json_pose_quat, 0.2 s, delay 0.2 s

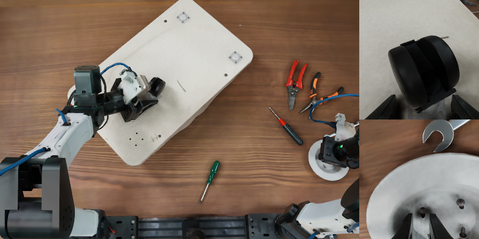R 190 -393 22, 3 11 -99, -25 -96 -12, 14. L 354 110 131, 39 -77 -50, -89 -45 0, 49. Camera 33 26 909, 30 0 -95, -2 -100 -1
{"right": {"position": [0.190, -0.393, 0.022], "rotation": [0.059, -0.990, 0.129, -0.008], "gripper": 0.014}, "left": {"position": [0.354, 0.110, 0.131], "rotation": [0.262, 0.736, -0.456, 0.425], "gripper": 0.049}}

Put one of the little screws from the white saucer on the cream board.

{"right": {"position": [0.189, -0.394, 0.018], "rotation": [0.062, -0.990, 0.130, 0.002], "gripper": 0.013}, "left": {"position": [0.353, 0.108, 0.129], "rotation": [0.263, 0.738, -0.455, 0.423], "gripper": 0.034}}
